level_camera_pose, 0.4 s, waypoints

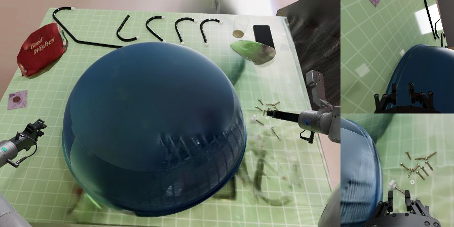R 341 777 543, -33 71 63, 92 38 6, 22. L -409 771 477, 22 57 80, 46 -78 43, 23. Camera 858, 0 82 57, 100 0 0
R585694386467571563592538506022 L398693369522557580546422543023

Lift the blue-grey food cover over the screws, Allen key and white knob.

R577695395462563568572566479022 L400694369529556578521417552022
